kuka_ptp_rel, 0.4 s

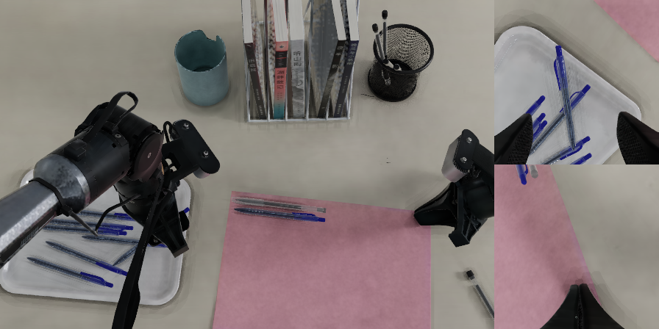R joints -18 119 -54 49 61 -110, 291 -242 15, -4 69 -73, 80 -41 -43, 0. L joints -32 98 -63 -1 60 27, 261 134 98, -1 0 -100, -84 -54 1, 62. Camera 3 -4 853, 40 2 -92, 1 -100 -2

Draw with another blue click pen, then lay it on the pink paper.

R: PTP_REL {A1 0.01, A2 0.02, A3 -0.05, A4 0.00, A5 0.01, A6 0.03}
L: PTP_REL {A1 1.64, A2 -1.98, A3 1.61, A4 0.01, A5 -0.10, A6 -1.27}
L: GRIP(63.1)
